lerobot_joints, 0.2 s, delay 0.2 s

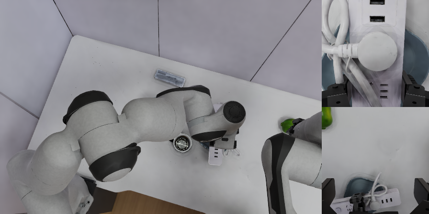R joints 0 -40 0 -153 0 113 46, 333 -330 338, 0 1 -100, -100 2 0, 85. L joints -40 33 -12 -114 12 146 65, 377 -143 69, 0 1 -100, -19 98 1, 46. Camera 70 -15 1388, 25 8 -96, 28 -96 -1
{"right_j1.pos": 0.3, "right_j2.pos": -39.9, "right_j3.pos": -0.2, "right_j4.pos": -153.1, "right_j5.pos": 0.5, "right_j6.pos": 113.1, "right_j7.pos": 45.6, "right_grip.pos": 100, "left_j1.pos": -39.6, "left_j2.pos": 33.1, "left_j3.pos": -11.9, "left_j4.pos": -114.2, "left_j5.pos": 11.6, "left_j6.pos": 146.0, "left_j7.pos": 64.5, "left_grip.pos": 54}

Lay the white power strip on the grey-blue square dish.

{"right_j1.pos": 0.3, "right_j2.pos": -39.9, "right_j3.pos": -0.2, "right_j4.pos": -153.1, "right_j5.pos": 0.5, "right_j6.pos": 113.1, "right_j7.pos": 45.6, "right_grip.pos": 100, "left_j1.pos": -40.4, "left_j2.pos": 35.4, "left_j3.pos": -11.1, "left_j4.pos": -113.4, "left_j5.pos": 12.4, "left_j6.pos": 147.6, "left_j7.pos": 63.8, "left_grip.pos": 7}
